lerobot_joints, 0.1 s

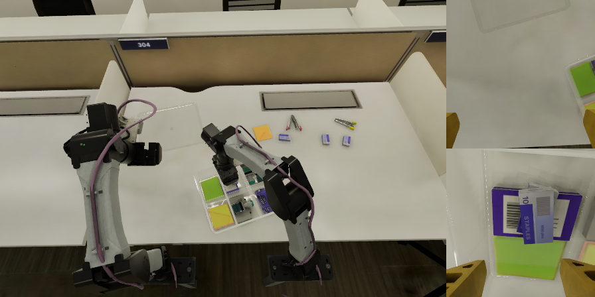R joints 37 118 97 -66 -1 104, 320 16 86, 2 2 -100, -92 -40 -3, 56. L joints 12 78 97 -83 7 12, 276 267 313, 46 -2 -89, -3 -100 1, 94. Camera -91 14 915, 54 1 -84, -2 -100 -2
{"right_j1.pos": 37.1, "right_j2.pos": 118.4, "right_j3.pos": 96.6, "right_j4.pos": -66.5, "right_j5.pos": -0.6, "right_j6.pos": 103.8, "right_grip.pos": 59, "left_j1.pos": 11.9, "left_j2.pos": 77.5, "left_j3.pos": 97.4, "left_j4.pos": -83.3, "left_j5.pos": 6.8, "left_j6.pos": 11.6, "left_grip.pos": 100}

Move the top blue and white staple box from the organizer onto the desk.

{"right_j1.pos": 37.1, "right_j2.pos": 119.1, "right_j3.pos": 97.0, "right_j4.pos": -68.3, "right_j5.pos": -0.3, "right_j6.pos": 103.8, "right_grip.pos": 59, "left_j1.pos": 11.9, "left_j2.pos": 77.5, "left_j3.pos": 97.4, "left_j4.pos": -83.3, "left_j5.pos": 6.8, "left_j6.pos": 11.6, "left_grip.pos": 100}
